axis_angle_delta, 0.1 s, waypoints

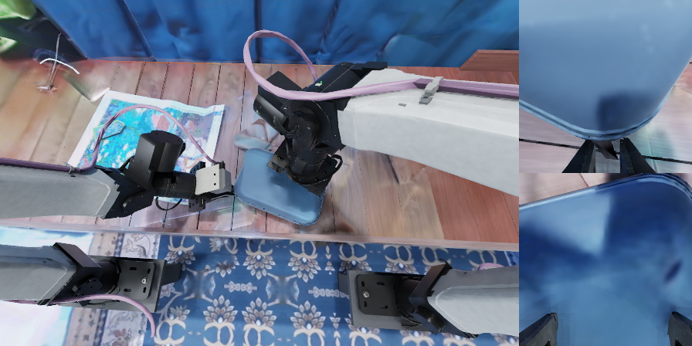R 222 -84 97, 1 0 -100, -51 -86 -1, 62. L 203 73 34, 11 -77 -62, -99 -14 0, 13. Camera 59 -21 529, 36 4 -93, 5 -100 -2

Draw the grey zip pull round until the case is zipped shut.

right position: 0.1 -0.2 -2.3; rotation: -0.60 0.80 -0.05 1.4; gripper: 6.2
left position: -0.2 -0.2 0.2; rotation: -0.12 0.09 0.99 6.7; gripper: 1.2
